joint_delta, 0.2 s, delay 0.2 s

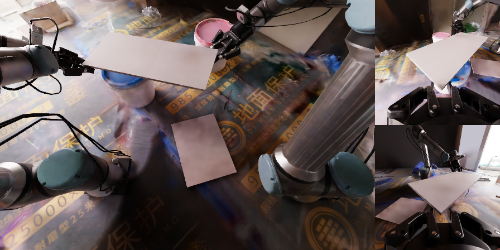R joints 90 -69 95 -70 -39 37, 454 -46 217, -45 78 -44, 86 50 0, 41. L joints 108 -97 134 -140 -136 252, 399 451 215, 37 -64 -67, -86 -50 0, 40. Camera -64 32 651, 43 3 -90, 2 -100 -2

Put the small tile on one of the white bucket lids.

R530488532434537558499 L545541448578482595499
